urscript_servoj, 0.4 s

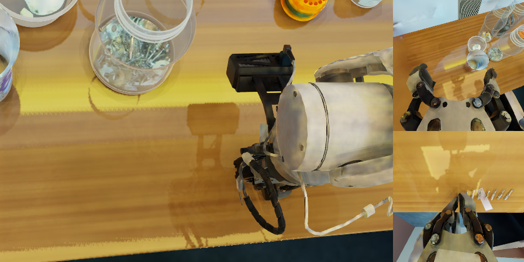R joints -173 72 136 -106 77 50 -2, 268 -79 16, -1 0 -100, 6 -100 0, 3. L joints 109 -80 -121 -134 51 -29 -61, 358 335 218, 79 -24 -57, -27 -96 2, 120. Camera 138 193 847, 21 -23 -95, -5 -97 22
servoj([-3.0167, 1.2577, 2.3728, -1.8424, 1.3506, 0.8712, -0.0380]) # right
rq_move(249) # right
servoj([1.9027, -1.4042, -2.1164, -2.3372, 0.8888, -0.5014, -1.0601]) # left
rq_move(0) # left

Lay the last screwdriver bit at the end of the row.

servoj([-2.9797, 1.3103, 2.3099, -1.8293, 1.4093, 0.8072, -0.0576]) # right
rq_move(255) # right
